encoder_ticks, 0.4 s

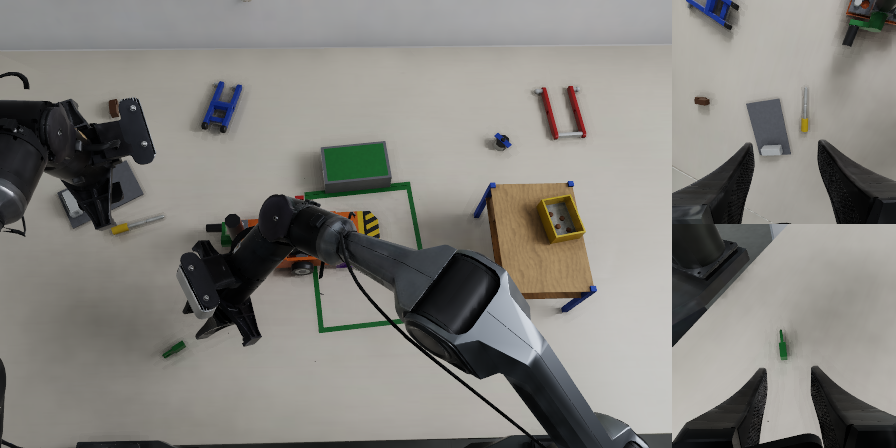R joints 50 140 -102 58 56 -102, 211 194 53, -39 64 -67, 87 49 -4, 37. L joints 0 99 -74 2 57 70, 378 302 179, 30 4 -95, -90 -31 -30, 54. Camera 3 3 850, 41 -1 -91, -2 -100 0
2618,3636,889,2707,2689,888,37,2044,3169,1206,2076,2694,2839,54

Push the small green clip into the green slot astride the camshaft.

2628,3664,857,2707,2705,842,35,2044,3169,1206,2076,2694,2839,53
